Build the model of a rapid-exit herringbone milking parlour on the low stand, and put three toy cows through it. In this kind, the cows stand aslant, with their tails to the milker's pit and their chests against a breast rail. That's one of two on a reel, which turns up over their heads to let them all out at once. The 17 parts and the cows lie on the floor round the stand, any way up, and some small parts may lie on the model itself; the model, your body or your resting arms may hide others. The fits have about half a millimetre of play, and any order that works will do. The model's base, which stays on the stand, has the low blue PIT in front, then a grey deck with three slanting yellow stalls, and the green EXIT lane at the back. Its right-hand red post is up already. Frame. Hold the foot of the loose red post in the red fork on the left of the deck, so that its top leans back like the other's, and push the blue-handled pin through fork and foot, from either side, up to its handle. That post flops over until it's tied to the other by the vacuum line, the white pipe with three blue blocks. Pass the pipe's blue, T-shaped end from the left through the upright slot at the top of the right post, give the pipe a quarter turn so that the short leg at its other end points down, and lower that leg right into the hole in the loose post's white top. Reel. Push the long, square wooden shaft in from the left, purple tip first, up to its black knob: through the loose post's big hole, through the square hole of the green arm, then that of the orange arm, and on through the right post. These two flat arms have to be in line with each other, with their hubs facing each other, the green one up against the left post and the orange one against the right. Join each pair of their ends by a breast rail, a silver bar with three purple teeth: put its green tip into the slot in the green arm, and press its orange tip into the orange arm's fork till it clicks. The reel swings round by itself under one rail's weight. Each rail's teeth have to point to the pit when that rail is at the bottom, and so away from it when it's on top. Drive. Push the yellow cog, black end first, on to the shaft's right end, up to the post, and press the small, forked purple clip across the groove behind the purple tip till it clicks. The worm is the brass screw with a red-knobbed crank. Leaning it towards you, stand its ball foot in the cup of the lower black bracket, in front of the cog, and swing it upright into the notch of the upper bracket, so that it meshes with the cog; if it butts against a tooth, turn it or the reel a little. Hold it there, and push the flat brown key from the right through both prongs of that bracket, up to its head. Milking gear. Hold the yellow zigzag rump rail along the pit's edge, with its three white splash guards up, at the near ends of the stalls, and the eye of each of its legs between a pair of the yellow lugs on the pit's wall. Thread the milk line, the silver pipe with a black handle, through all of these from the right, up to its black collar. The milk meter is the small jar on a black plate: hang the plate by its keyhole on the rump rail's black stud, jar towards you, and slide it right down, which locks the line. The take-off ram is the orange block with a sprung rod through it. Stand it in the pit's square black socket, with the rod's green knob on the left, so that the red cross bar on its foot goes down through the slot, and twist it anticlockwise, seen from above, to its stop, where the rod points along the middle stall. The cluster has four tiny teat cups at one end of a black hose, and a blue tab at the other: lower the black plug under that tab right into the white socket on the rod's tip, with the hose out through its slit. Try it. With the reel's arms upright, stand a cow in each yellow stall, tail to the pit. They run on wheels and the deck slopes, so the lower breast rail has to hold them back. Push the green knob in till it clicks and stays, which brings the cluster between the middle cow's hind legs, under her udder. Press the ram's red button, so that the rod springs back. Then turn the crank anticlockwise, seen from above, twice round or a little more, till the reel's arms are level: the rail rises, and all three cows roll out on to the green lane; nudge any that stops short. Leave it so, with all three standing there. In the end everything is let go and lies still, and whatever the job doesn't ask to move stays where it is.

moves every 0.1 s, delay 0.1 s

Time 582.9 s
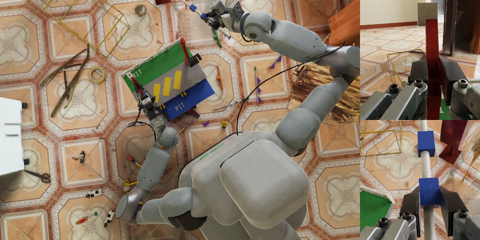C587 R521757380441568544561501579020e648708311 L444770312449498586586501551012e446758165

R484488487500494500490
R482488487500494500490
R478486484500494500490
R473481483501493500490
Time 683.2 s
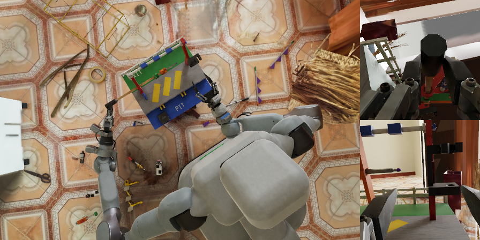C587 R518779318446480582583501555070e643763266 L417776288515483598511402482022e435734148

L517498507497501498490
L509498504
L508498503499500499490
L507498504
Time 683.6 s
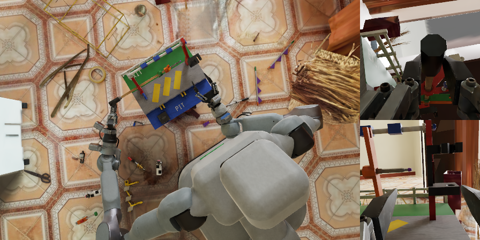C587 R518779318446480582583501555070e643763266 L421776291515487598510402485022e435733148

L509499504499501499490
L507499504499501498490
L508499504498500498490
L508498504
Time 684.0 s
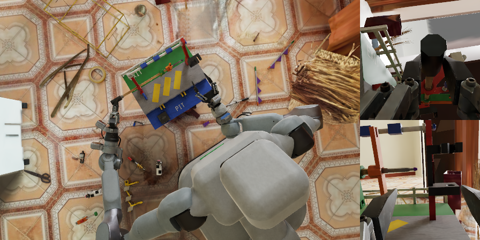C587 R518779318446480582583501555070e643763266 L424776293514489598508401487022e434732147

L507498502
L503498501
L502499500
hold
